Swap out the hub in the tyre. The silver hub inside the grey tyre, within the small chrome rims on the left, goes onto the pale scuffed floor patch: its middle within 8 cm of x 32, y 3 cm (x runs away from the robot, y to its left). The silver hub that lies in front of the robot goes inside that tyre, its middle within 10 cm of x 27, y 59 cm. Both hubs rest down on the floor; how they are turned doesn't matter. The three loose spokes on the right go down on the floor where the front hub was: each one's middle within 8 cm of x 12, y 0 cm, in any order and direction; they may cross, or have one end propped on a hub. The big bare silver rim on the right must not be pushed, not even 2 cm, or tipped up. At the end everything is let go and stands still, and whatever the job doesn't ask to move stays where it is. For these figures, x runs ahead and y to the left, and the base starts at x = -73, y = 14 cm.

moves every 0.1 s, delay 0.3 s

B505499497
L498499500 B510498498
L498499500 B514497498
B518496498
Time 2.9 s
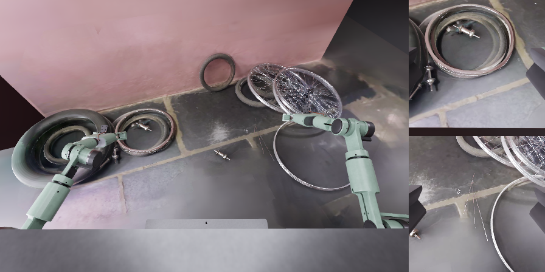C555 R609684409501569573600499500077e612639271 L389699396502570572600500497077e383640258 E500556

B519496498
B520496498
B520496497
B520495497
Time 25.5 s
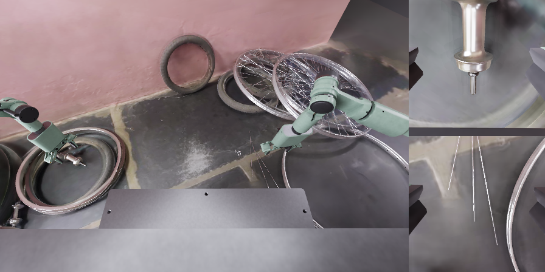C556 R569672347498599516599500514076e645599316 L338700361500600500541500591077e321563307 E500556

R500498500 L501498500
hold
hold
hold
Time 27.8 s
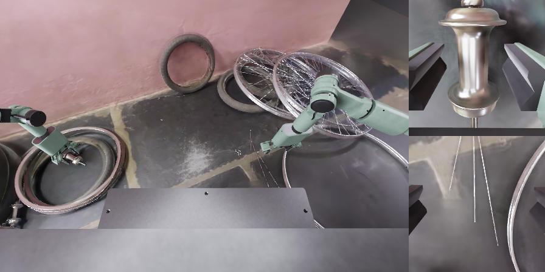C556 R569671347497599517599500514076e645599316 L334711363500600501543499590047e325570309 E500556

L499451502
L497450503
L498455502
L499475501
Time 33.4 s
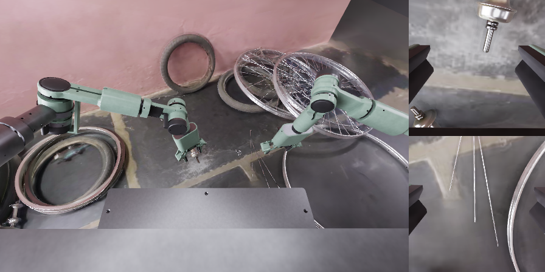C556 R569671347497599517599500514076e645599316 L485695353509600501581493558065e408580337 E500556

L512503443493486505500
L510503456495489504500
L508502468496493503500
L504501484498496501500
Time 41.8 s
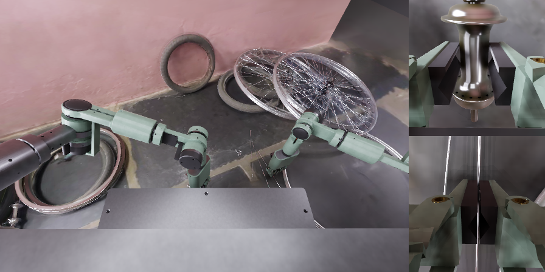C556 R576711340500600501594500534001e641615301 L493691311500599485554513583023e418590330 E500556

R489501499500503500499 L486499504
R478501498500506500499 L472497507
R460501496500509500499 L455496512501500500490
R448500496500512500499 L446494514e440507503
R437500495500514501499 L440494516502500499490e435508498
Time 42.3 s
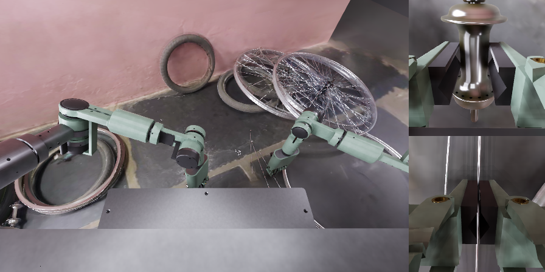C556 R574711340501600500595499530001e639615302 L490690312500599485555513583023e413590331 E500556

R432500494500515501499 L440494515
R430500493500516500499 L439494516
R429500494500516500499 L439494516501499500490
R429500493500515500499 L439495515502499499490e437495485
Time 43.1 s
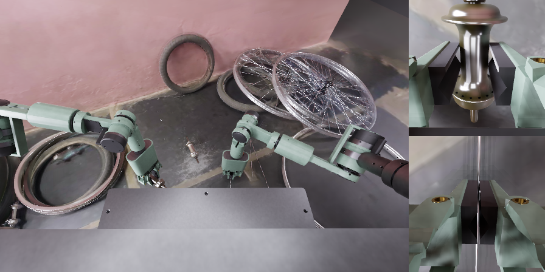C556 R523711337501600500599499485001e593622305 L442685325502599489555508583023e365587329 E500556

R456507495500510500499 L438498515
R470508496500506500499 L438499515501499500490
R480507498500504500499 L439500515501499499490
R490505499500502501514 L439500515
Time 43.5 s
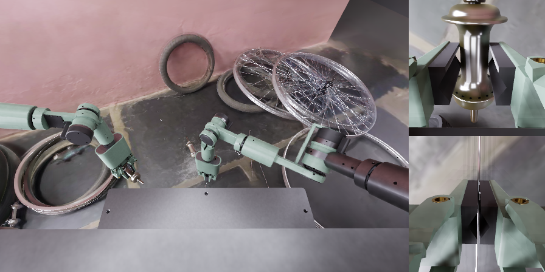C556 R499712335500600500594500465001e569618303 L417684331503599490555506583023e342580320 E500556

R497502499500500501510 L439500514501498500490
R500501500500500500509 L439501514502499500490
L438502514
L439501515501499499490
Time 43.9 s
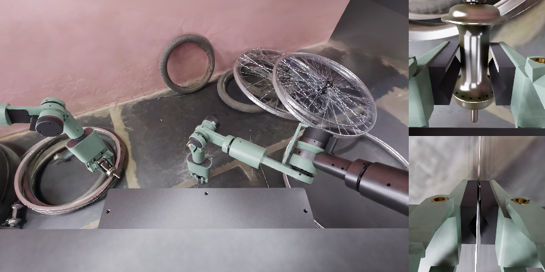C556 R492714334500600500592500460006e560615302 L392683338505600492556504583023e326570310 E500556

L440501515
L440504514502498499490
L441507514
L455520510
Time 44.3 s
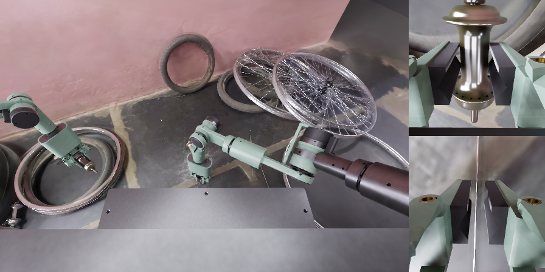C556 R492714334500600500592500460011e561615302 L367684344506600493556502583023e316562301 E500556

L469531507
L486539502
L495542500
L499536499
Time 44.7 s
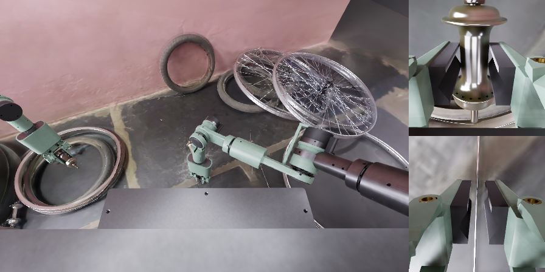C556 R492714334500600500592500460011e561615302 L345689350506600496555500584023e313560297 E500556

L501529499
L501521500
L501516499
L500509499500500500529
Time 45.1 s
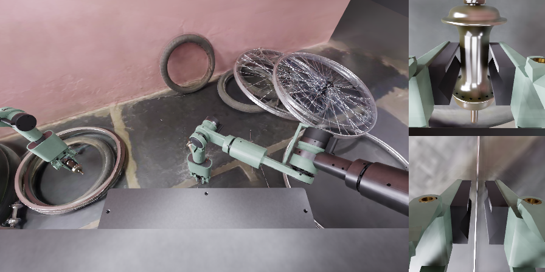C556 R492714334500600500592500460011e561615302 L343705350507600495555500584023e317569299 E500556

L500505500500500500529
L500502500500500500527
L500501500500500500510
hold
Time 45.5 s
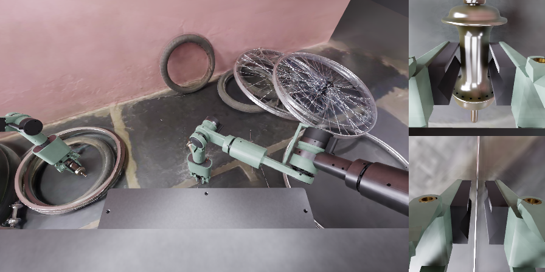C556 R492714334500600500592500460011e561615302 L343710350507600495555500584033e319573300 E500556

hold
R501491500 L499491500
R502481500 L499482500
R520481506500496500500 L497467502
R540485513500491500500 L496455503
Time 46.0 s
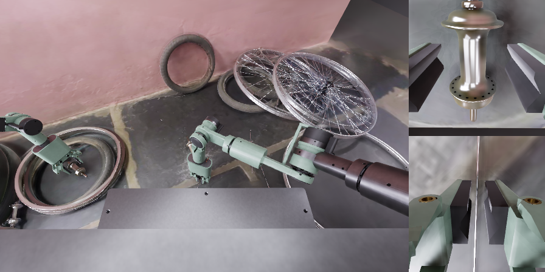C556 R492714334500600500592500460011e562615302 L343710350507600495555500584051e319572300 E500556

R555493517500489500500 L496447498
R561500518500488500500 L498443491
R564503519500487499500 L501451477
R563502519500487499500 L503461466
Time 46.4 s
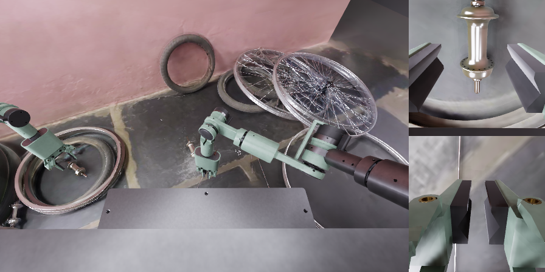C556 R502706338499600501595501468011e573617306 L342695349507600495555501584051e314563297 E500556

R562501519500488500500 L503474468
R563502519500488500500 L502484475
R563502519500488500500 L501492487
R563501519500488500500 L500498496
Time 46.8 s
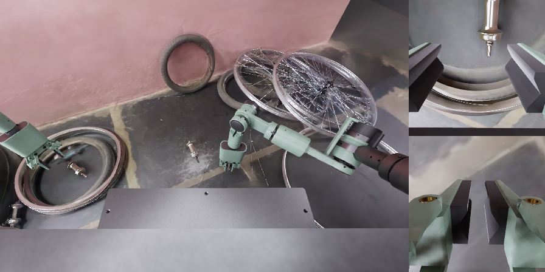C556 R528706345500600501599500488011e596619310 L344676340507600495555500584051e307549288 E500556

R557505517500488499500
R550509515500489499500
R533514510500494500500
R516518504
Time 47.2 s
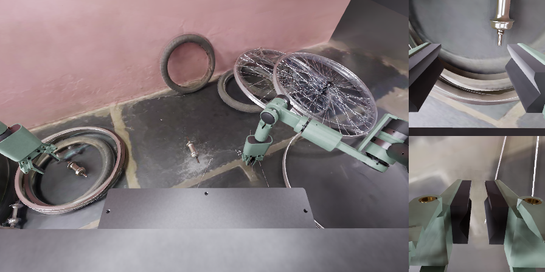C556 R554707353500600500600500508011e617617311 L344673335507600495555500584051e305545284 E500556

R506512501
R501504500
hold
hold
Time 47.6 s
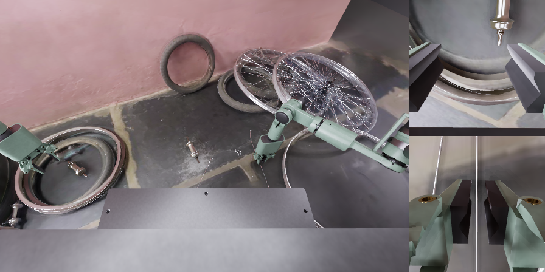C556 R566712356501600501599499515011e625616309 L344673335507600495555500584051e305545284 E500556

hold
R499502500
R498503500
R498503499
R499503499
R500504500
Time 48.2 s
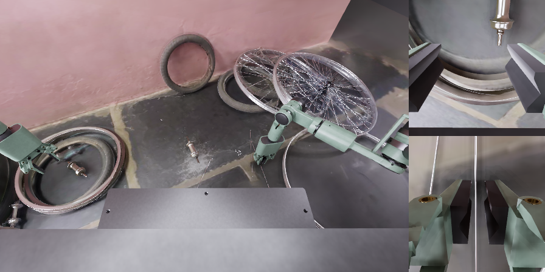C556 R566713356500600500599499515011e625616309 L344673335507600495555500584051e305545284 E500556

R500503500
R500502500
R500502500
R500503500
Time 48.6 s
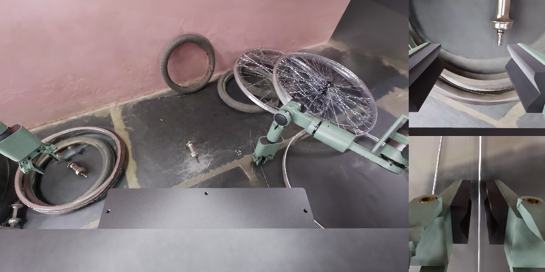C556 R565714356500600500599500515011e625616309 L344673335507600495555500584051e305545284 E500556

R500502501
R500502500
R500502500
R500502500
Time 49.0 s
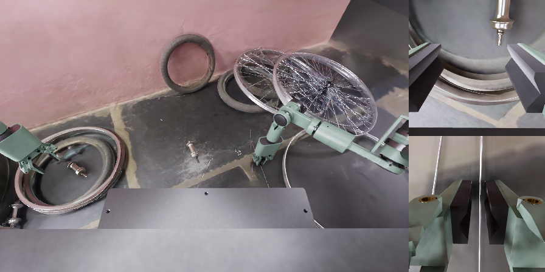C556 R565715356500600500599500515011e624616309 L344673335507600495555500584051e305545284 E500556

R500502500
R500502500
R500502500
R500502501
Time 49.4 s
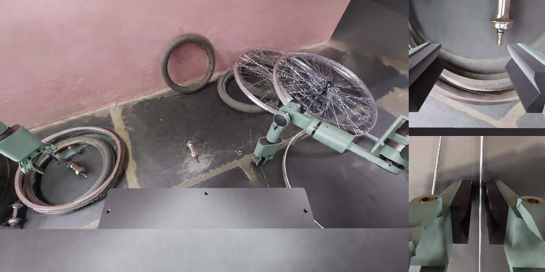C556 R565715356500600500599500515011e624617309 L344673335507600495555500584051e305545284 E500556

R500503500
R500500500
R500500500
hold
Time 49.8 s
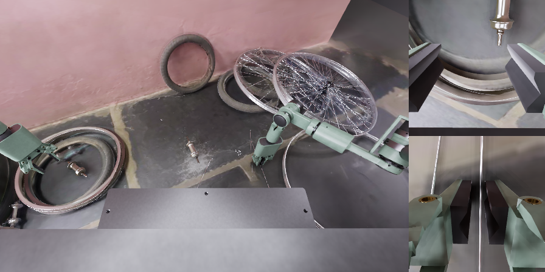C556 R565716356500600500599500516011e624617309 L344673335507600495555500584051e305545284 E500556

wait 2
R500502500
R501502500500500500489
R501502500500500500489
R502501499500500500495
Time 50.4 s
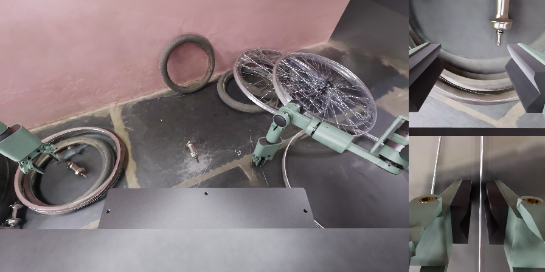C556 R564716356500600500599500516011e624617309 L344673335507600495555500584051e305545284 E500556

R501502498
R500496499
R500491500
R500487501
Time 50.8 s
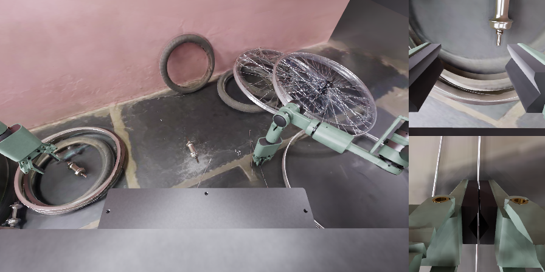C556 R564716356499600500599500516001e624617309 L344673335507600495555500584051e305545284 E500556

R501484501
R500490501
R500497500
hold
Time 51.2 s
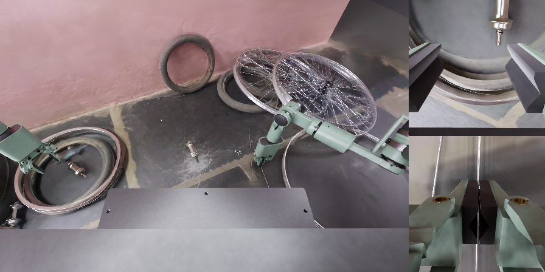C556 R564713355500600500599500517001e625616309 L344673335507600495555500584051e305545284 E500556

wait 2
R491501497500502500499
R482501493500505500499
R469500488500507500499
R459500485500509500499
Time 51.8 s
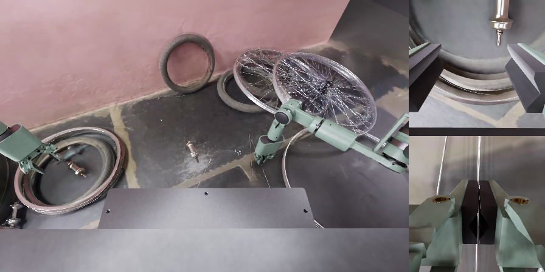C556 R564711355500600500599500516001e625616309 L344673335507600495555500584051e305545284 E500556

R449500481500510500499
R443500479500512500499
R440500478500512500499
R440500478500512500499
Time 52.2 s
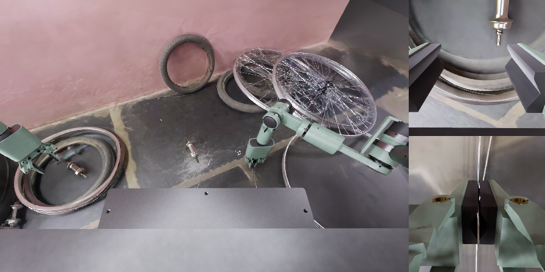C556 R551711350500600500600500503001e615618309 L344673335507600495555500584051e305545284 E500556

R440500478500512500499
R440500477500512500499
R445501479500512500499
R449501480500511500499
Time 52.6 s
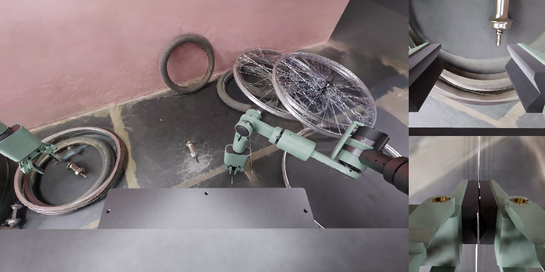C556 R527711342501600500599499483001e595621307 L344673335507600495555500584051e305545284 E500556

R459505484500509500499
R466508487500507500499
R478508492500505500499
R485507495
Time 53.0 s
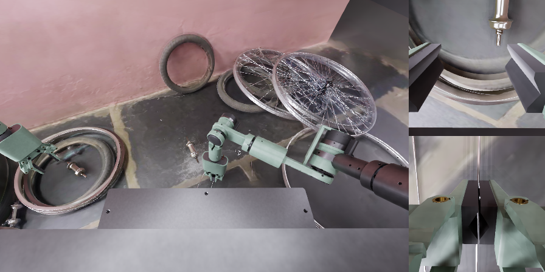C556 R505711333501600500594499466001e576620303 L344673335507600495555500584051e305545284 E500556

R492505497500501500514
R498502499500501500510
R500501500500500500509e502499504
Re502499505
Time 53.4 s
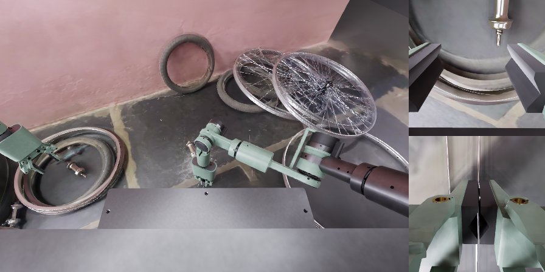C556 R497714330501600500592499460001e566618300 L344673335507600495555500584051e305545284 E500556

hold
hold
hold
hold
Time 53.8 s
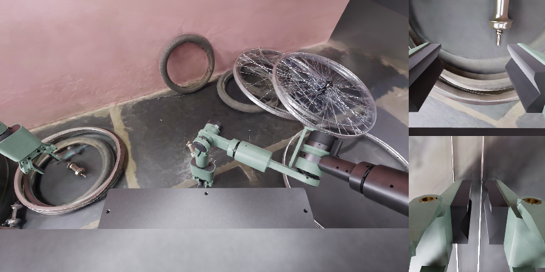C556 R495714330501600500592499460011e565618301 L344673335507600495555500584051e305545284 E500556

R500491500
R501481501
R517480513500498501500
R532483524500496501500
R546492532500495500500
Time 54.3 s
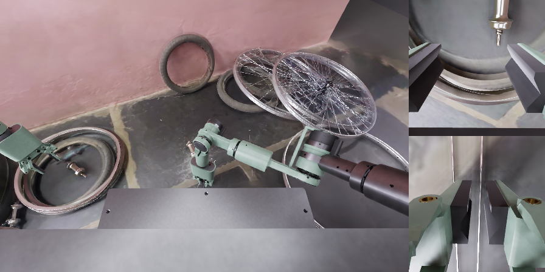C556 R496712330501600500592499460011e567618302 L344673335507600495555500584051e305545284 E500556

R551499535500494500500
R553502537500494499500
R552502537500493500500
R552501537500493500500
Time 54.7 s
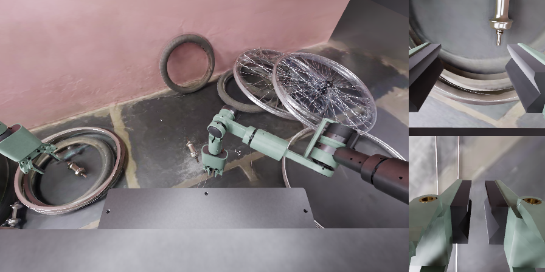C556 R509706340500600500594500467011e579617308 L344673335507600495555500584051e305545284 E500556

R553501538500494500500
R553501537500494500500
R553501537500495500500
R547505533500495500500
